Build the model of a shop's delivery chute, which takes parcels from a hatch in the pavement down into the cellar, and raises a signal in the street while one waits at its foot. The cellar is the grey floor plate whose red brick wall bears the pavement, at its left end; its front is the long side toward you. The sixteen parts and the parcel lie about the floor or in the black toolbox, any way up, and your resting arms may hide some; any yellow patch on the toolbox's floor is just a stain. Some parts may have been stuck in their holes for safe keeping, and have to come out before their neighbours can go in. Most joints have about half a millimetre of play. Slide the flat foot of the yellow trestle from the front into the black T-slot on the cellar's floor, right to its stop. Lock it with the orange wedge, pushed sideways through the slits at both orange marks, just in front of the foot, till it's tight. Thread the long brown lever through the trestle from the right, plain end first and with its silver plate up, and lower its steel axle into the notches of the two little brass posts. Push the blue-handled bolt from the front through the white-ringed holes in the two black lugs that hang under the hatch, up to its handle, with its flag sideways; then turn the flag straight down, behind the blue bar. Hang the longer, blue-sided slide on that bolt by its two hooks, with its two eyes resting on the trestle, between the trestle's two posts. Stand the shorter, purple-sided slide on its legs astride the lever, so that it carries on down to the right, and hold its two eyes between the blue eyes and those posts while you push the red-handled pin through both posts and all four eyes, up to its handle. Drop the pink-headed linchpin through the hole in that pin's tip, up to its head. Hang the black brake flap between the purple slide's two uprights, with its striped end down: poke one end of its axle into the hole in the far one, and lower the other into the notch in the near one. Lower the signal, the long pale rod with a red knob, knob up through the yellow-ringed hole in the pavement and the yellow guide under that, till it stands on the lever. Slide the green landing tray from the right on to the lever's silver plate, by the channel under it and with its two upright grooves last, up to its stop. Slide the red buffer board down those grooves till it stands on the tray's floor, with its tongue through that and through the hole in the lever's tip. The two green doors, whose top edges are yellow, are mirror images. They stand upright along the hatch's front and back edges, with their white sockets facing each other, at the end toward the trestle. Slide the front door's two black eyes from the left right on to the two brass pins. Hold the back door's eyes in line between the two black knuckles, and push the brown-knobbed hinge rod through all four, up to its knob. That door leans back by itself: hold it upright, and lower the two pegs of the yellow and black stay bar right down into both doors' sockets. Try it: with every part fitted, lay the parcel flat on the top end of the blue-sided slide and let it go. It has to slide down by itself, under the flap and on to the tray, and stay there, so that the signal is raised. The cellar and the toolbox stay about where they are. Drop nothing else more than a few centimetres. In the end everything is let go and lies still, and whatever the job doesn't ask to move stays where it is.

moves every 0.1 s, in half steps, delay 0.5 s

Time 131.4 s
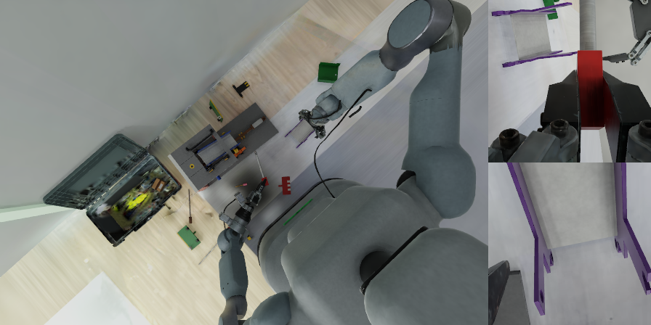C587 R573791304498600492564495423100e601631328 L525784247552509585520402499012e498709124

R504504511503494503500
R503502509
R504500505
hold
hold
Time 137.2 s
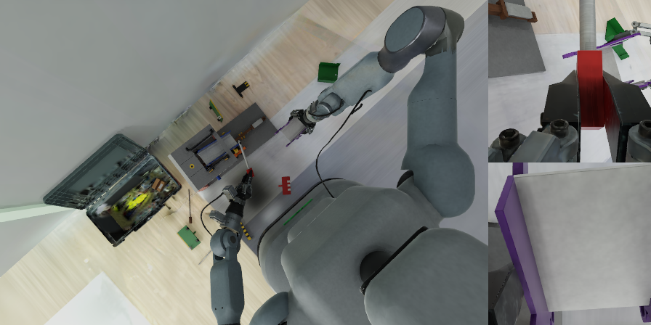C587 R557796308472595488568511428080e604638329 L507761257531539587566425510012e492694109

R443488508489502517490 L471452521498496524490
R443490506487502511490 L475454520499496522490
R434488500483502511490 L470458517497496527490
R429484502483500512490e489526500 L473456518498498524490
R435488502483500511490e489530498 L478460516499498520490
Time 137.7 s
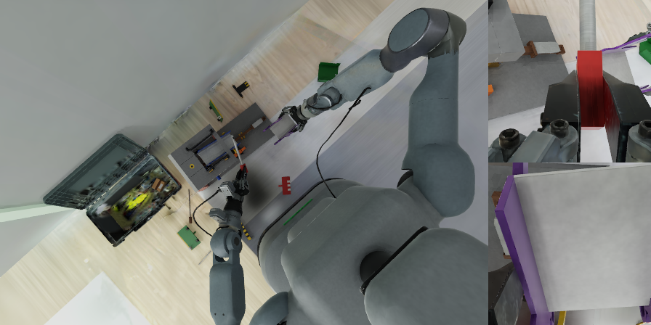C587 R542792308454586480564517425080e606641328 L499752261516549586581444516012e491692108

R432488499480500509490 L478468514498496518490
R430488500481500507490 L484472514499498515490
R434490500486500507490 L489478510500500511490e479498512
R444492497488500507490e494536494 L492486507499498509490e476492509
R455496493491502505490e502534495 L495490504500498506490
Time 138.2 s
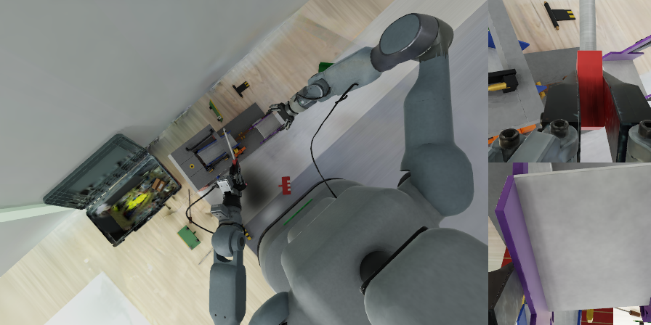C587 R526789308445577468561511422080e603647328 L492742265503553585590461521012e488693110

R472498499495502504490 L501494504
R479500495497502503490
R478498493 Le480488503
R477498489497502503490 Le476486504
R480498492e513520495
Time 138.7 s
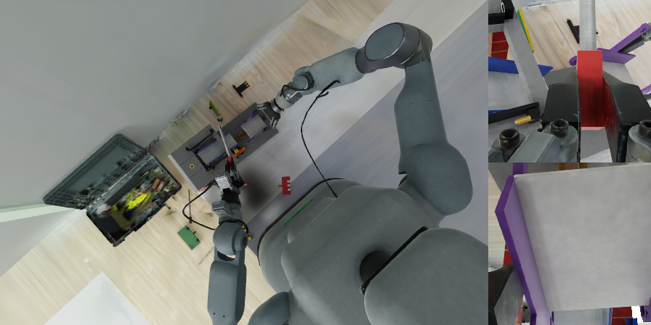C587 R511786306440569458561505421080e598654327 L489738267497554584593470523012e485693113

R489500493e518520498
R492500496501502504490
R493500492
R495502487501502502490 Le484490502
R494502489 Le482488502
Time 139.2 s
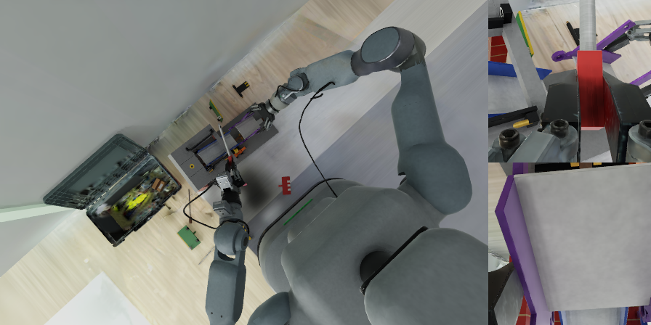C587 R506786305439567457560504420080e598657327 L489737267497554584593470522012e482691113

R497502491501500502490
R495500491503500501490e514510497
R497500492e515508499
R498498494
hold
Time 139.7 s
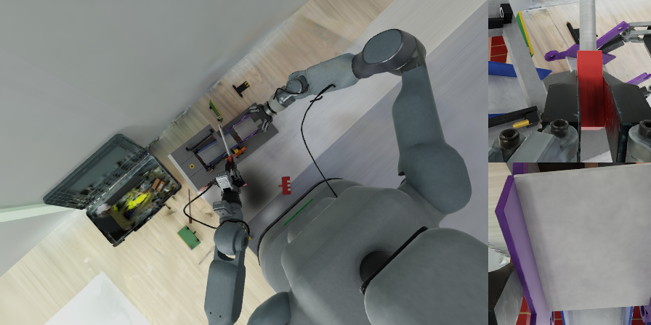C587 R504786304437566459558506419080e600660326 L489737267497554584593470523012e481690113

hold
hold
hold
R499504498
R499508496
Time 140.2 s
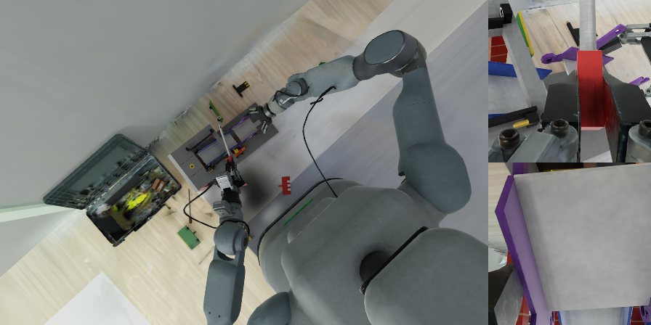C587 R503787302436566460558507419080e601662326 L489737267497554584593470523012e480690113

R497512497
R493510498e502518495
R492506503e505516496
R493504505
R496502508
R496502506
R494500506
R494500506
R495502504
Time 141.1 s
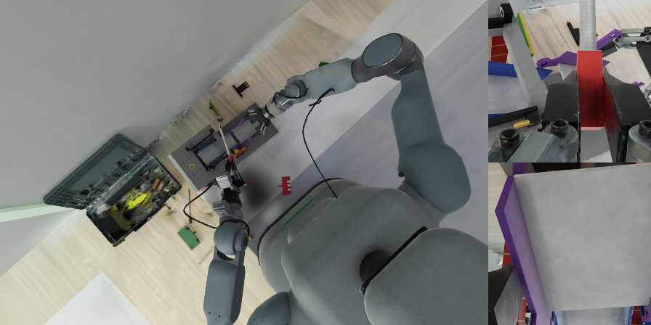C587 R502789302436566460558508419080e601664325 L489737267497554584593470523012e480690113

R494504502
R494504502e505512496
R494504502e507512495
R497502503
R498502505
